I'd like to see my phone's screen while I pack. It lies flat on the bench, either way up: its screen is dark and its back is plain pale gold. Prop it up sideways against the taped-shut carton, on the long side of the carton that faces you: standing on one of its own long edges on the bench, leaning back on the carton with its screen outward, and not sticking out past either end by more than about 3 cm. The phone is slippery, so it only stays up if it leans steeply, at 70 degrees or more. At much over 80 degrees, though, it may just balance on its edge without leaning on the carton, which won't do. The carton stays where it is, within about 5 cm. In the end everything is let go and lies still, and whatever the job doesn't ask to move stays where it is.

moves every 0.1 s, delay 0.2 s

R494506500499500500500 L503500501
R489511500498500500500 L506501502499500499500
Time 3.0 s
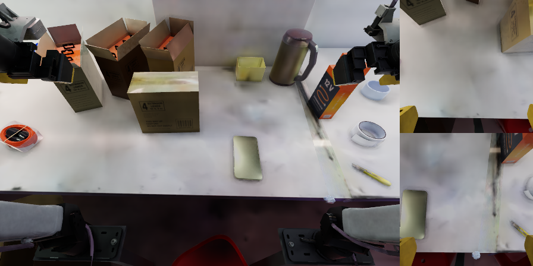C551 R586563337497590544600503501095 L411567341502588547600496503094

R473528499495501500500 L514502506498500496500
R460538498494503500500 L521503509496499494500
R451546497493505500500 L527503511495499492493
R452547499493508500500 L529501511495498492493
R455548502493510500500 L529500509495497491493
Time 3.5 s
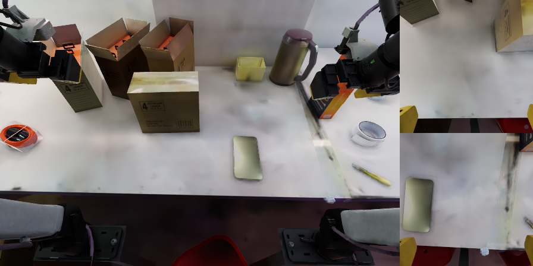C551 R575574336495594535600503505095 L416568343506590544600493502093

R455550504492511500500 L529500508495497490500
R454555505490512500500 L530501507494497489494
R453558505488512500500 L532501507494497489500
R454560504486512501500 L534501507493498488494
R456560503484511501500 L534502507493498487500
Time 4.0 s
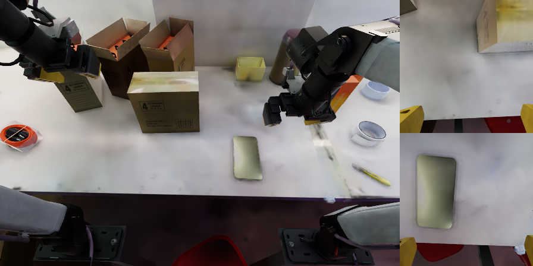C551 R554596334497598519600502503095 L427570348513592538599484503082

R462558501485510502500 L531502505493498488495
R467554499487508502500 L529502504493498488500
R479538498492506502500 L522499501495498491500
R487525498497505502500 L516498500496498492500
R494512497499504502500 L510497498498499495500
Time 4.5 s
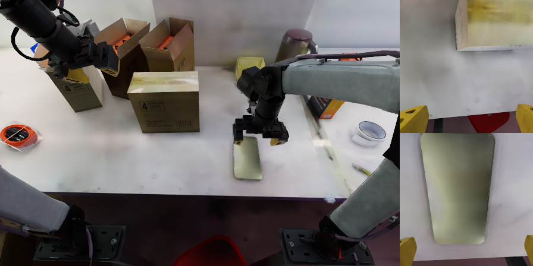C551 R539620336499600499600501494095 L438573352523592531596474506075

R497506497 L508496498499500496500
R498503496 L507497498499500497500
R499502495 L506497498499500497500
R500502494497501499500 L506497498499500497500
R500502493497501499500 L505497498
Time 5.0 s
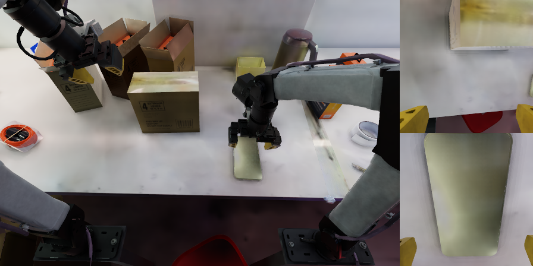C551 R537624337497600499600503491095 L440573352526592530595471508075

R500502493497500499500 L505497498
R501502494497500499500 L503499498
R502502495 L502500499
R502502496
R501502498
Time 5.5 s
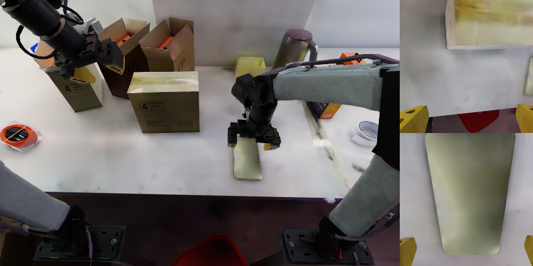C551 R536624336497600499600503491095 L441572351528591530595468508075

R501501499
hold
hold
hold
hold
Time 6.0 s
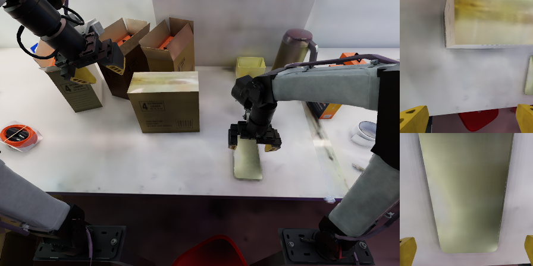C551 R537625336497600497600502491095 L441572351528591529594468508075

R499505501
R498511500
R498519500
R497524501
R496524503
R495522505503500501500
R495519507504500502500
R495517507504500502500
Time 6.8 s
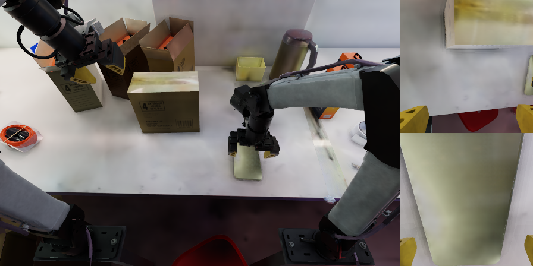C551 R537632334499600494600500491095 L441572351528591529594468508075

R496513507503500502500
R496509507503500501500
R496505506503500501500
R497503505
R498502503
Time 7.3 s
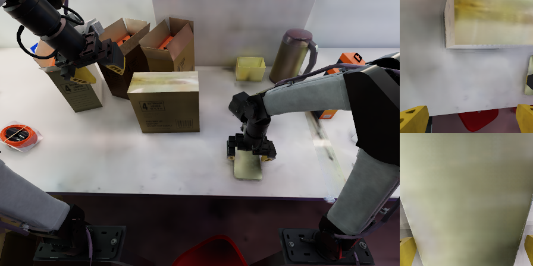C551 R537638334498600495600501491094 L441572351528591529594468508075

R499502503
R499502502
R499501502
R499501502
R500500502
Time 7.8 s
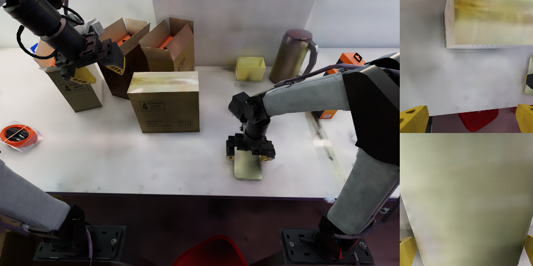C551 R536638335498600496600502491094 L441572351528591529594468508075

hold
hold
hold
R501500500500500500476 L502500501499500499500
R501500501500500500476 L505500502499500498500
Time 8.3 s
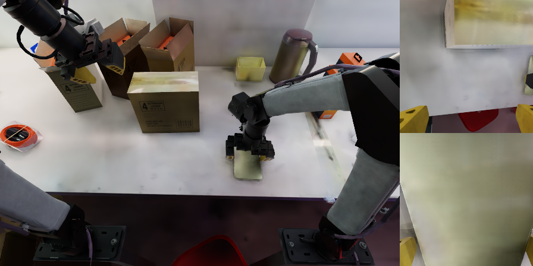C551 R536638335497600497600503491094 L441572351528591529594468508075

R500500500500500500482 L512501505496500495493
R500500500500500500482 L518504507494500492493
R498492500500500500482 L523506508492500489492
R496485500 L525507505490500487495
R483467498501493508490 L526505503490499486493
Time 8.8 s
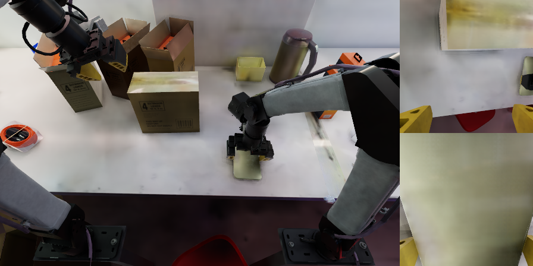C551 R536638335497600497600502491089 L444572354531591528593465508068

R469450497502486516490 L527504502490499486495
R451434498504481524490 L527505500490499486493
R438423498506477529490 L527506499490499486495
R431422495506475531490 L526508499490499486493
R429426490504475530490 L525509499490499485495
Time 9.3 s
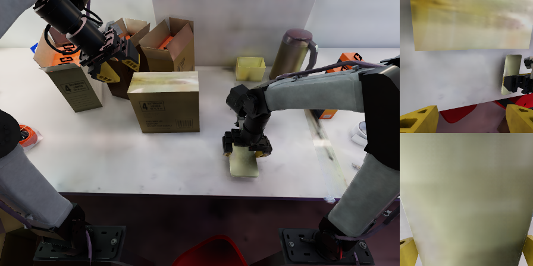C551 R529628334488599496599512501089 L453574356544588519588453512057

R429429487503474530490 L525512498490500485493
R429429486503474531490 L524515497489500485495
R430432487503473533490 L524515496489500485493
R433438488503472534490 L524515496489500485495
R447452489502473532490 L522514495490500486494
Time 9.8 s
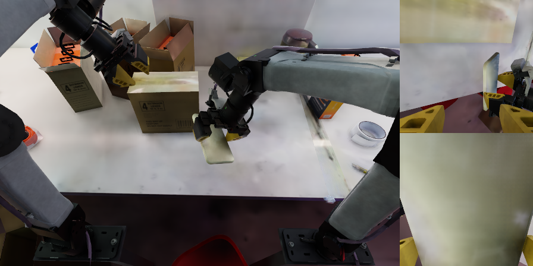C551 R505604331458590493586542529089 L462577355557582512580442518046

R458462491502474531490 L520513495491500487500
R471470494503479526490 L515509495493499490500
R478472498504483523490 L512505496495499492500
R482473500505488519490 L508502497497500494500
R486474502505492516490 L506500496498500495500
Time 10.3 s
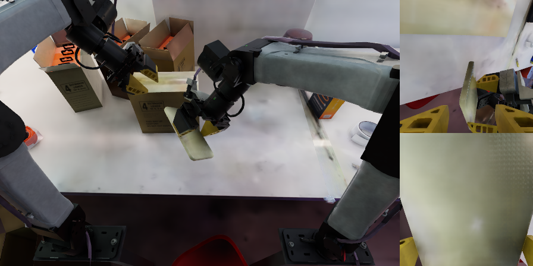C551 R492596327439576478562563547089 L468582354566575505572435524039

R488477504505495513490 L504500496498500496500
R490478504504496512490 L503501495497500497500
R491479504504496511490 L502500495497500497500
R492480503503497510490 L502500494497500497500
R494483502503497507490 L502501495498500498500
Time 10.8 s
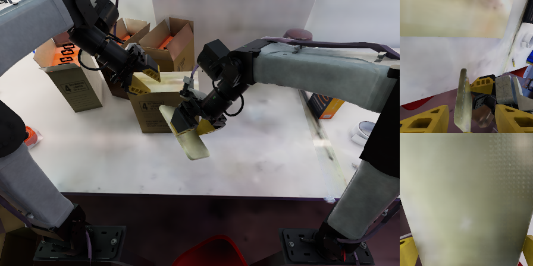C551 R490594327435572476554567551089 L469582354568573505570433524039

R495486501502498505490 L501500496
R497490500502499503490 L500497498
R500495499 L500496499
R501498499 L500496499
R502499499 L500497499
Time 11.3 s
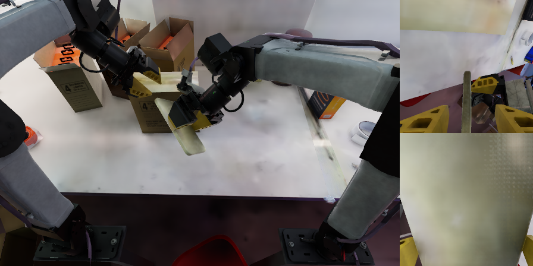C551 R488590328430567475548569554089 L470583353569572503569433526039

R502499499
R502499499
R502499499
hold
hold
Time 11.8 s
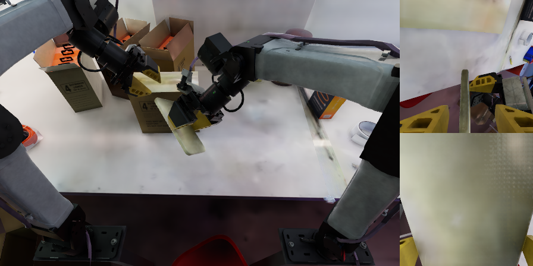C551 R488590328430567475547569554089 L470582353569572504569432526039

R501502499
R501503500
R501503500
R501503500 L505505498500500500494
R501503500 L511509495500500500494
R501503500 L518514491500500501491
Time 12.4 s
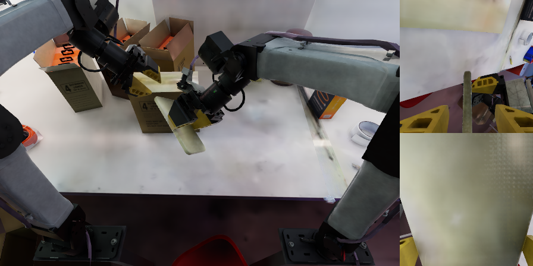C551 R488589328430567476547569555089 L470582353569572504569432526038

R501503500 L521515491502499501494
R501503500 L516511495503498501495
R501503500 L510508501504497501500
R501503500 L503503508504497501500
R501502500 L499501508503497501500
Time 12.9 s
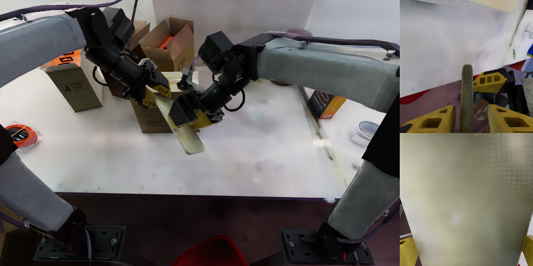C551 R489589328430567476547569555089 L478588346570572500569433526027

R501502500 L498500507503498502500
L498501505502498502500
L497501504502499502500
L498501504
L498501503
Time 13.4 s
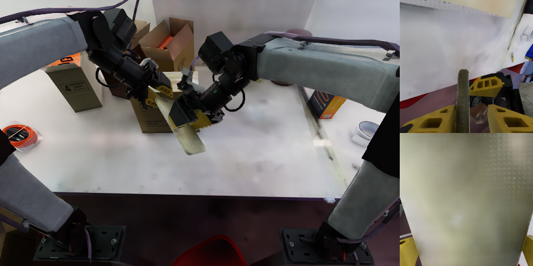C551 R489589327430567476548569555089 L479588348570571502569432526027

L498500502
L499500502
hold
hold
hold
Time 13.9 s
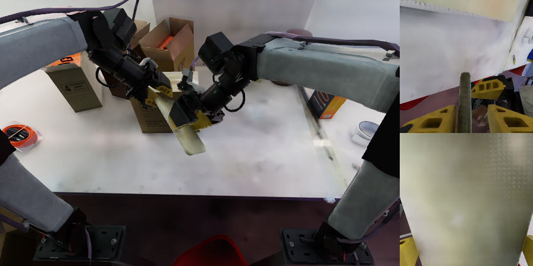C551 R489589327430568476548569555089 L478589348569573504570433525027

L500499500500500500474
L500499501500500500474
L502497500500500498490
R499501499 L502497500500500498491
R499501499500500500514 L502498500500500498491
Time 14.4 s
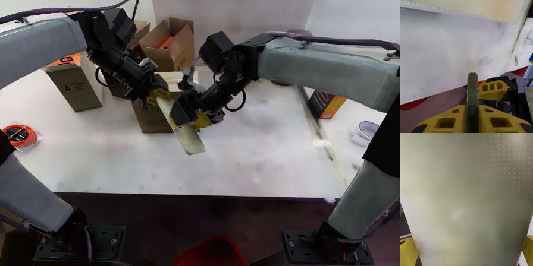C551 R489589328430567476548569554089 L477589349568574504571434526010

R499501499500500500506 L502498500
R508493502500500500505 L502498500
R517485504 L502498499
R530471507 L495502497498499499491
R539458510 L488506494496497499491
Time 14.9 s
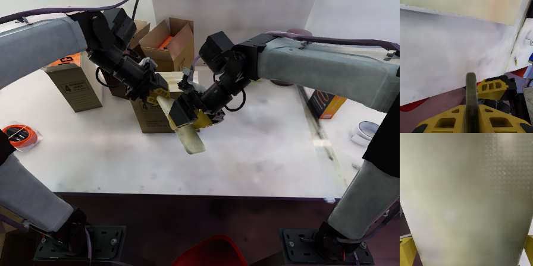C551 R490589328430568476548569554093 L478589349568573505570433525010

R534461506 L470518488490492501491
R526471497500497500500 L454527483486487501491
R515487489497496499500 L442534481482482502491
R507495489497496499500 L439537479479481502491
R504497492498496500500 L443539480477479502491
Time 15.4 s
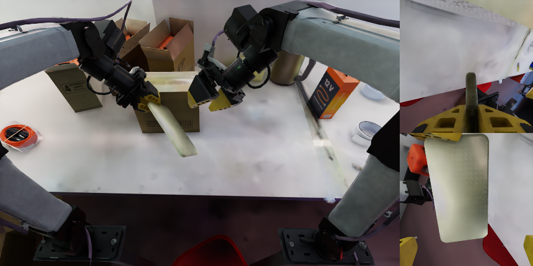C551 R501578334429568480550568554093 L467596347566575505568437538010

R501496494499497501500 L446540481475479503491
R500496495 L453540485474478503491
R500496497 L457541488471477504491
R500496498 L464544493468475504491
R500497498 L470544495466474504491
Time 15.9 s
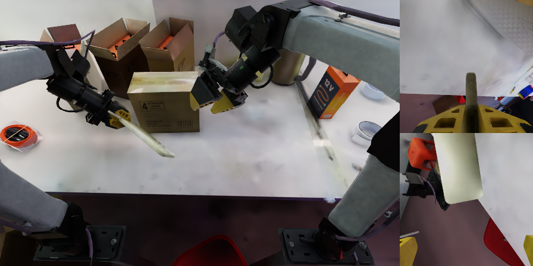C551 R502577332430568477549569554093 L444609344562578508552451570010

L479539500466473505491
L485535505466473505491
L494529514467472506491
L499525520468471506491
L506520521470473506491
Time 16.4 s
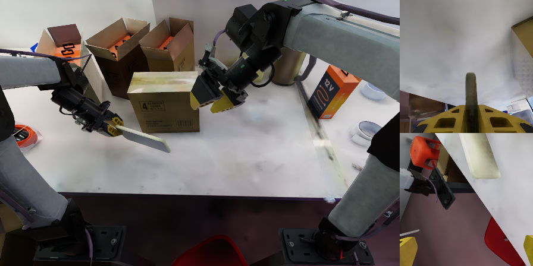C551 R502576331430567476547569554093 L435624346558581499527482595010

L512517518471475505491
L512513509476481504491
L508510501479486503491
L503507493484491502491
L501506490487494502491
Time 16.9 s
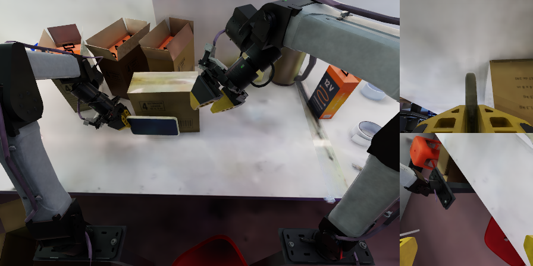C551 R502576331430567476547569554093 L438629358556583496499506600010

L500506486488497501491
L500506486489499501491
L500506486490500501491
L500506486490500501491
L500505488491500501491
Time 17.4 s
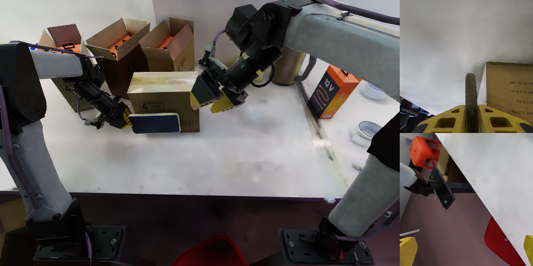C551 R502576331430567476547569554093 L438630359555583496492511599010

L500503490494500501491
L501500494497501501491
L501499497
hold
hold
